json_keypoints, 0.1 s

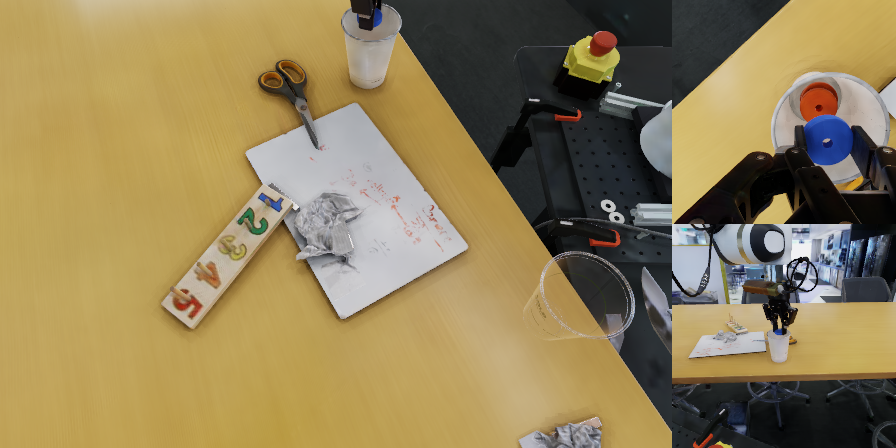R 496 -139 120, -2 -1 -100, 28 96 -2, 37. Camera 520 427 544, 3 -45 -89, -100 -4 -1
{"arm": {"points": [498.1, -137.7, 240.2, 488.1, -166.5, 120.7, 503.9, -111.8, 119.7]}}

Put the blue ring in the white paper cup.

{"arm": {"points": [497.2, -136.2, 209.0, 493.9, -145.9, 89.0, 499.6, -126.2, 89.0]}}
